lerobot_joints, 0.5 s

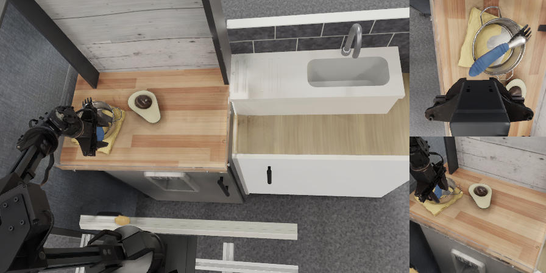R joints 30 -2 43 -7 38 -56, 236 108 75, 24 -3 -97, 97 2 24, 33. Camera 5 -252 700, 34 20 -92, 8 -98 -18
{"j1.pos": 30.1, "j2.pos": -1.5, "j3.pos": 43.1, "j4.pos": -7.2, "j5.pos": 37.8, "j6.pos": -56.0, "grip.pos": 64}

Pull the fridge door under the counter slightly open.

{"j1.pos": 14.3, "j2.pos": -18.9, "j3.pos": 66.1, "j4.pos": 10.5, "j5.pos": 21.6, "j6.pos": -136.5, "grip.pos": 64}
